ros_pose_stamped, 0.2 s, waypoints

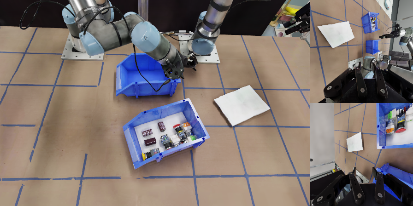R 404 199 244, -17 63 -75, 20 -73 -66, 58. L 270 600 380, -1 -71 -71, 1 -71 71, 40. Camera 870 12 807, -49 6 -87, 2 100 6
right_pose: {position: {x: 0.4038, y: 0.1995, z: 0.2445}, orientation: {x: -0.928, y: -0.127, z: 0.046, w: 0.348}}
right_gripper: {position: 0.0580}
left_pose: {position: {x: 0.2702, y: 0.6003, z: 0.3801}, orientation: {x: 0.923, y: 0.002, z: -0.004, w: 0.384}}
left_gripper: {position: 0.0400}

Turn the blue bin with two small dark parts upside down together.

right_pose: {position: {x: 0.3463, y: 0.0856, z: 0.2492}, orientation: {x: -0.930, y: -0.085, z: 0.031, w: 0.355}}
right_gripper: {position: 0.0548}
left_pose: {position: {x: 0.2852, y: 0.5652, z: 0.3539}, orientation: {x: 0.900, y: 0.082, z: -0.081, w: 0.420}}
left_gripper: {position: 0.0396}
